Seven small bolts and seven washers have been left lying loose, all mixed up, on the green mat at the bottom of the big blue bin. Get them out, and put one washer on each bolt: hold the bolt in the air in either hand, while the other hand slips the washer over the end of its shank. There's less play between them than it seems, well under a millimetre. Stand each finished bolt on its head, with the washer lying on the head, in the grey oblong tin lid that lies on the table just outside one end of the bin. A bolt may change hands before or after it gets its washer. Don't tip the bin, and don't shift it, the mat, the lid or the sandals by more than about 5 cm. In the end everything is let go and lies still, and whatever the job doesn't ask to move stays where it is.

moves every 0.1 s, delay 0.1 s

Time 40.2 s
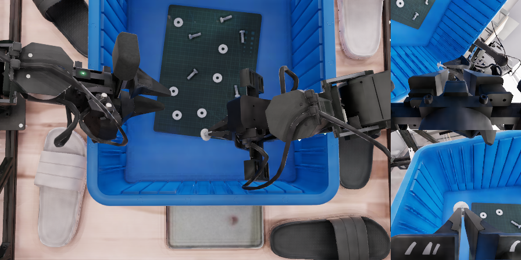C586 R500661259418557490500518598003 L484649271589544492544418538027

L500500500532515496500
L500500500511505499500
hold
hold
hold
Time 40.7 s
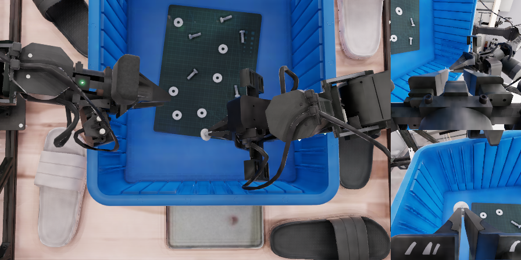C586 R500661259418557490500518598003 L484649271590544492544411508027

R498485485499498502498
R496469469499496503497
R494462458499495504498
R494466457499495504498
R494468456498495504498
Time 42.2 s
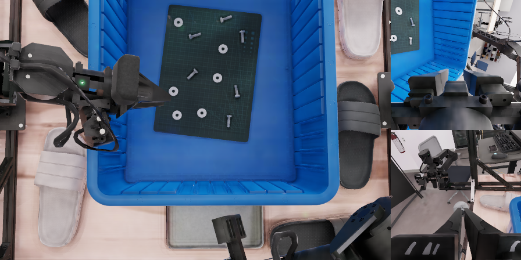C586 R490621201415541467476524594003 L484649271590544492544411508027

R500494491
hold
hold
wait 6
R496512497501500497498
R488545492504500490497
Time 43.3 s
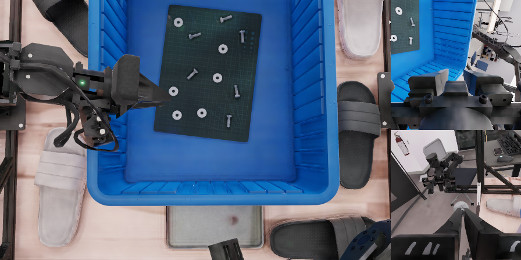C586 R490619196415540466475525594003 L484649271590544492544411508027

R481586488508502480497
R479623489511504472497
R487642495513506468498
R497643504513507468498
R507629512513507471497
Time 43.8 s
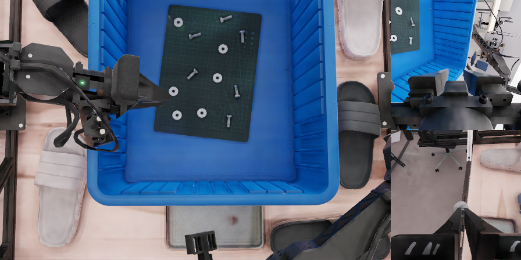C586 R485678194441579484492514599003 L484649271590544492544411508027

R512602514511507476498
R511562510507505485498
R505524504502502494497
R501503500
hold
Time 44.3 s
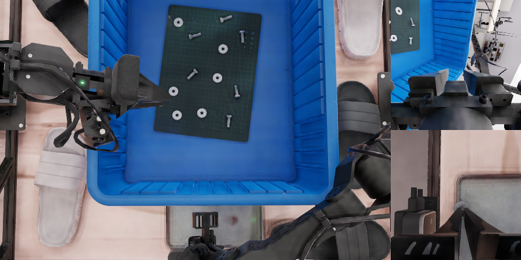C586 R489707199460592497501504600003 L484649271590544492544411508027

hold
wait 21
R499500502
R499502504
R499501504501500499498
R500501504
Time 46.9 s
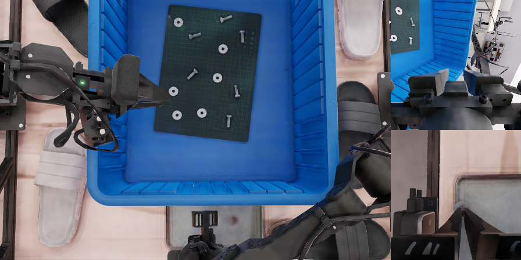C586 R489707200460592497501504600003 L484649271590544492544411508027

R500501504
R499502504
R499501503
R499500503501500499497
R500501504
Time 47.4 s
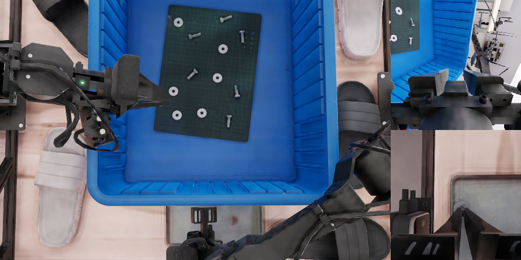C586 R489707202461592498501503600003 L484649271590544492544411508027

R500501504
R499502504
R499501503
R500501502501500499497
R500502502
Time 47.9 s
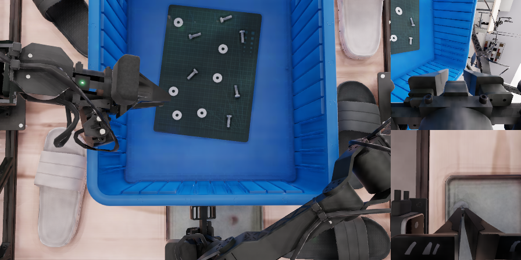C586 R489708204462593498501502600003 L484649271590544492544411508027

R500503501
R500505502
R500504502501499499497
R499503502
R499503502
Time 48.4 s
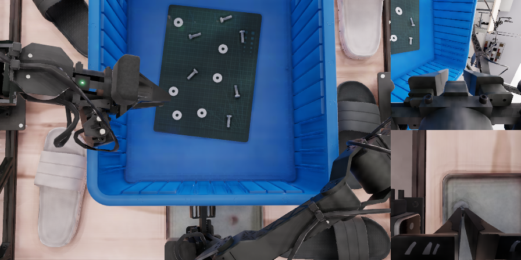C586 R489709204463593499501501600003 L484649271590544492544411508027

R500504502500500499498
R500504503
hold
R499503501
R499503500
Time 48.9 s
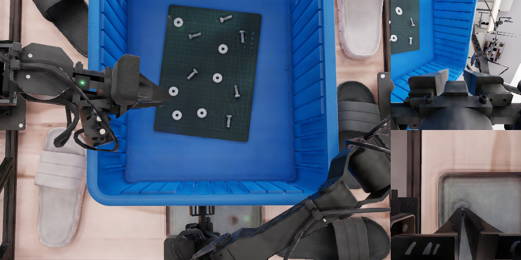C586 R489711205465593499501501600003 L484649271590544492544411508027

R500505501
R500505501
R500500500
R500500500
hold
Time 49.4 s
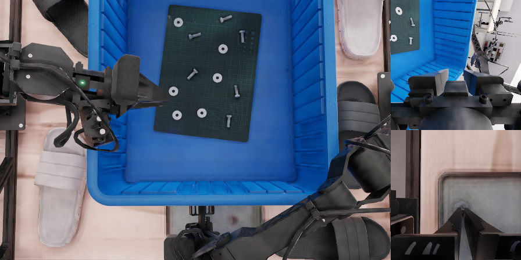C586 R489712205464593499501501600003 L484649271590544492544411508027

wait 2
R500501500
R500503500
R500503500
hold
R500500500
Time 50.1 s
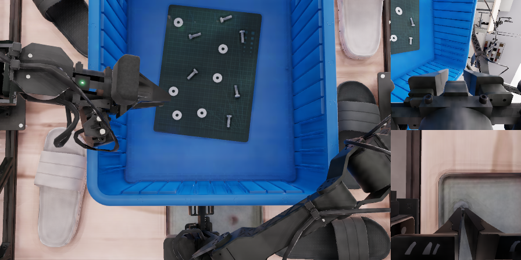C586 R488712205464593499501502600003 L484649271590544492544411508027

hold
hold
hold
hold
R501501500500500500514
R501501500500500500511
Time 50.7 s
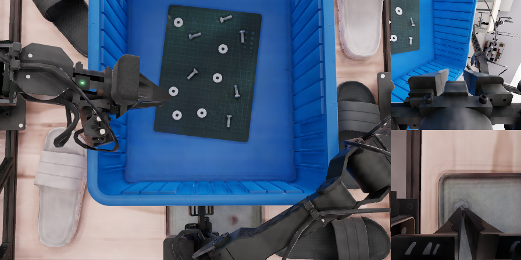C586 R488712205464593499501501600004 L484649271590544492544411508027

R500501501500500500508
hold
hold
hold
R502490500
R505481500
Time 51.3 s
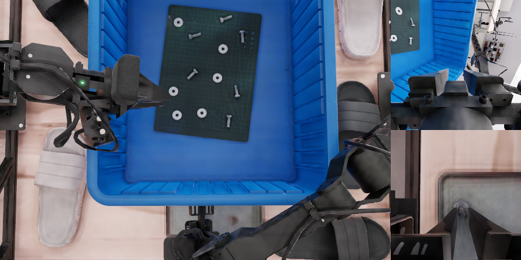C586 R489711205464593499501501600013 L484649271590544492544411508027

R502483495499500502500
R499490488498500504500
R497496486497500504500
R496496486497500504500
R497496490498500503500
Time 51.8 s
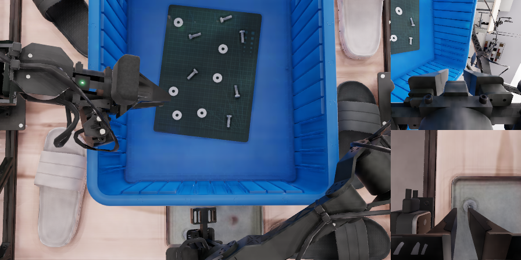C586 R488705200460591496500505600013 L484649271590544492544411508027

R499480495501494505519
R500464500503488507519
R500455502505484508512
R501455503506484508500
R503456506507485507500
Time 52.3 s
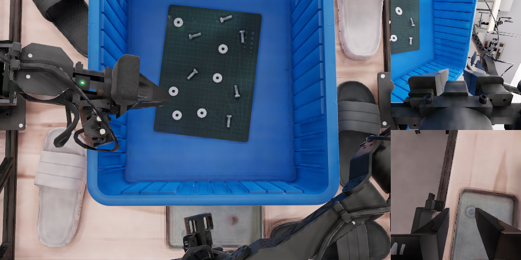C586 R488690199452587491480500598031 L484649271590544492544411508027

R504455509507485507500
R506455513506485507500
R508454517506486507500
R511456523503492504500
R513457525500497502500
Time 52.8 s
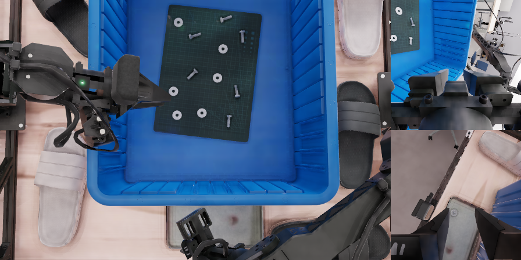C586 R489668205445583486460488591031 L484649271590544492544411508027

R515458529497502501500
R516461531496503500500
R517464533496504500500
R517465535496504500500
R518467536496504500500
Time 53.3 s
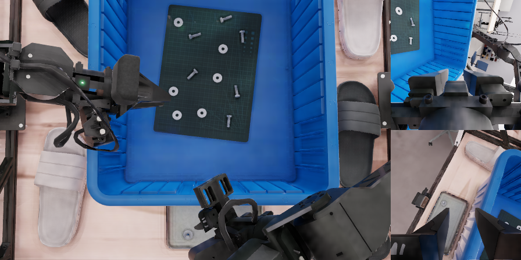C586 R497646221443581484464493593031 L484649271590544492544411508027

R519468537496504499500
R520468537496504501500
R520469538495504502500
R519471539495504502500
R519472539496504502500
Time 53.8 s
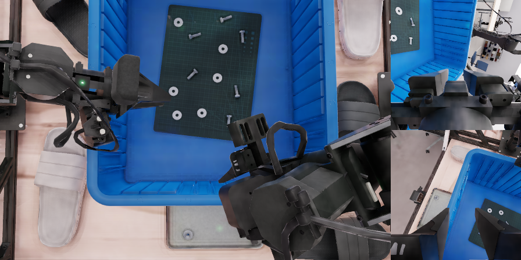C586 R505631238441579482470500595031 L484649271590544492544411508027

R512483523498502501500
R504494508
hold
hold
hold
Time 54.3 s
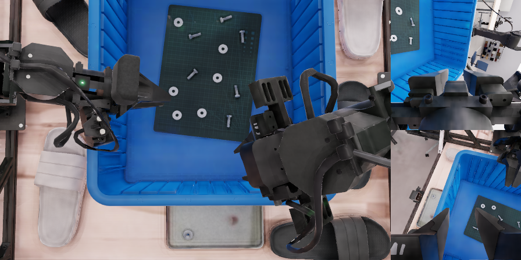C586 R509625246440578481473502596031 L484649271590544492544411508027

hold
L502502500501500501500
L506506503504501504500
L511513508509502508500
L516519513513503512500
L520526516516505515500
L521532520518507519500
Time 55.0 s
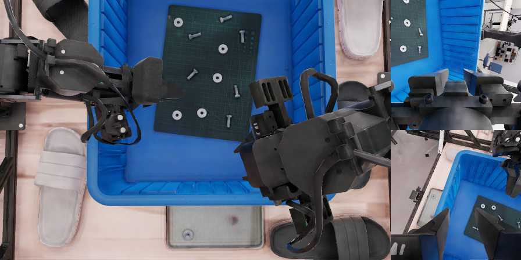C586 R509625246440578481473502596031 L489655275583556496555417495027

L520538523518509522500
L518543526518511524500
L516547527517513525500
L511549528515515526500
L506549528512516526500
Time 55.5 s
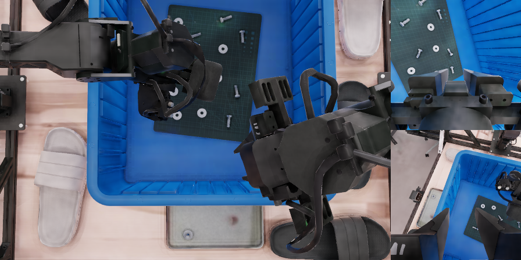C586 R509625246440578481473502596031 L498677287554584503578451462027

L502548528509517526500
L498545526506517524500
L494542524503516522500
L493537520501514519500
L493529516500512515500
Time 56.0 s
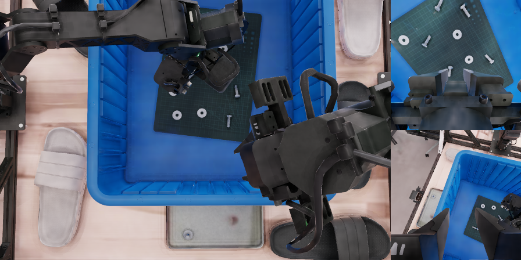C586 R509625246440578481473502596031 L497701301513599503575492434027

L493521511499509511500
L496512506499505506500
L498505503500502502500
hold
hold
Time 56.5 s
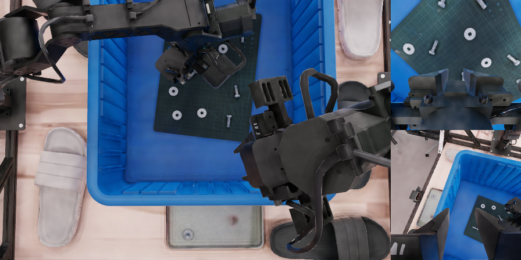C586 R509625246440578481473502596031 L495708304503600501570499428027

hold
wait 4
L501501494
L501502488
L501501490
L500504492
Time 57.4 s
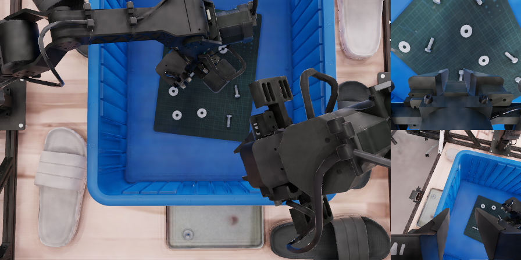C586 R509625246440578481473502596031 L495708301503600501569499428027

L500505493
L499509492
L500510493
L500510496
L500510498
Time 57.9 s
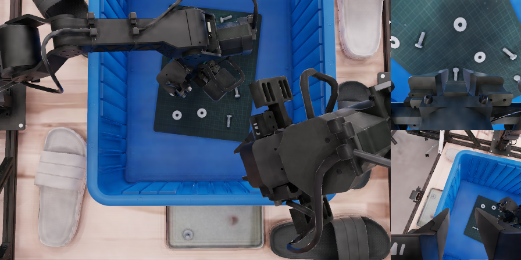C586 R509625246440578481473502596031 L495711298503600501569499428027

L500510498
L500509499
L500505499500500500473
L499503499500500501473
L499502500499500501484
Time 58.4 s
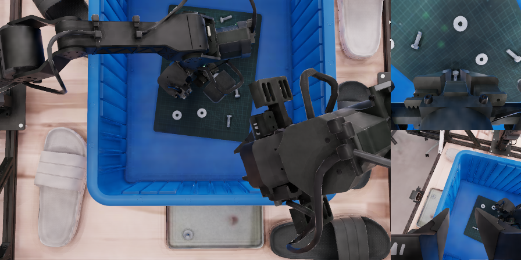C586 R509625246440578481473502596031 L495714298503600502569499428010

L500502500499500500491
L500501500500500500491
L499502499500500501491
L499484500
L500466500
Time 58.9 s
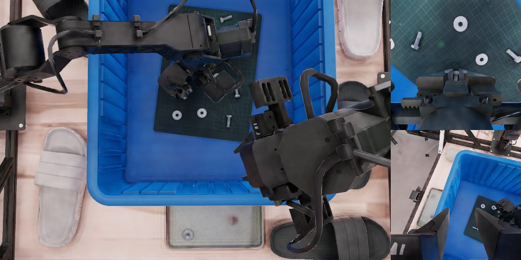C586 R509625246440578481473502596031 L495713298503600501569499428010

L501473500499476499491
L501488500498453499491
L500500500497441500491
L500499500498441500491
L501499500498440499491
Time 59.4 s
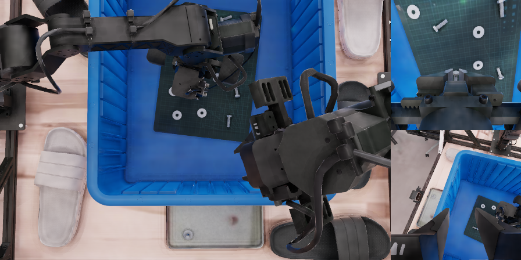C586 R509625246440578481473502596031 L495706297502600501598499480010

L501499500498440499491
L500500500497441500491
L500499500498441500491
L501499500498441499491
L501499500498442499491
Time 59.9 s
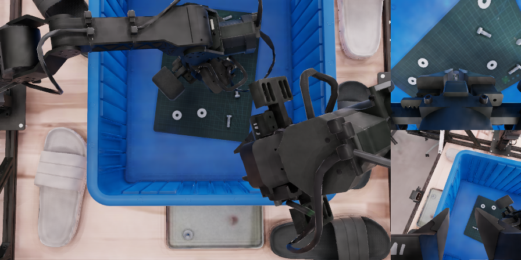C586 R509625246440578481473502596031 L495706297500600501567499574010

L500499500497441500491
L500499500498441500491
L500484499500467493491
L499468497504494486491
L495462492506509483491
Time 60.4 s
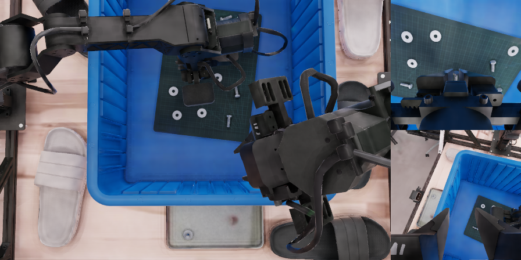C586 R509625246440578481473502596031 L495701296508600502495498600010

L492463487506508483491
L487467482504506483491
L485468480504506482491
L483470477502503482491
L483470475500500481491
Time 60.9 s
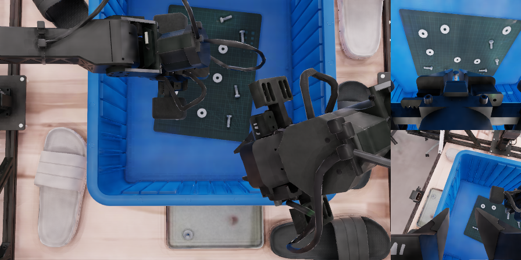C586 R509625246440578481473502596031 L490685288535593507504491599010

L481472474497499481491
L481473474496499481491
L481474474495499481491
L481474474495499481491
L481475473493499482491
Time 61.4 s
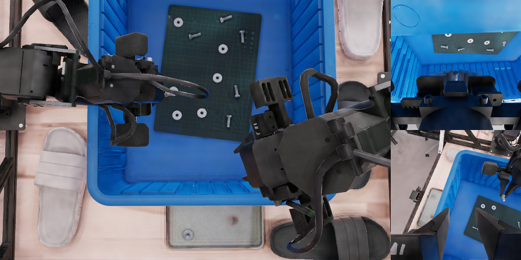C586 R509625246440578481473502596031 L480670274566575503500496600010

L480476473492499483491
L481476474491500483491
L481476474490500483491
L481477474489500484491
L481477475489500484491
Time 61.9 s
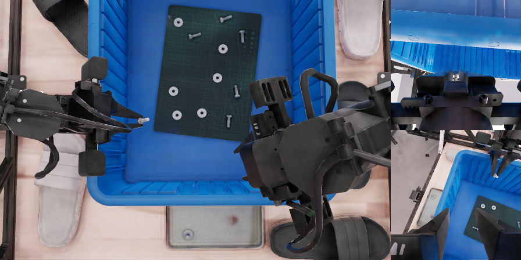C586 R509625246440578481473502596031 L471660262584555494501509600010

L488486485493500490491
L496495495497500497491
hold
hold
hold
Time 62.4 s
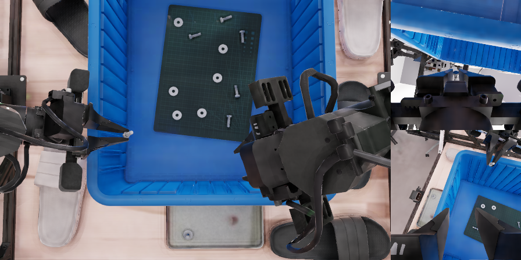C586 R509625246440578481473502596031 L468655257589545491502517598010

hold
R493511504502500498500
R476540519507501493500
R461581540513501484500
R459617561516500476500
R473637577514499471500
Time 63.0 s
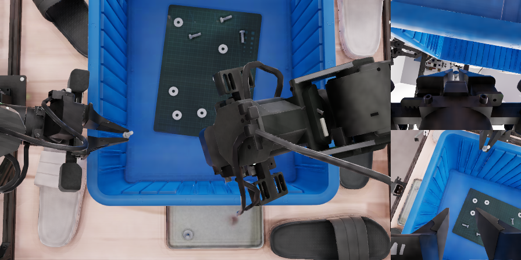C586 R498653261456590493473494596031 L468655257589544490502517598010

R496641583510498470500
R518629577506497471500
R530602559502498477500
R526562535500498485500
R512524513500499494500
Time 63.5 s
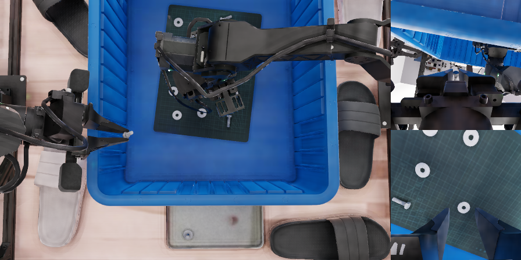C586 R504707292495600500467498594031 L468655257589544490502517598010

R502504502
hold
hold
hold
R500504500
R499506499
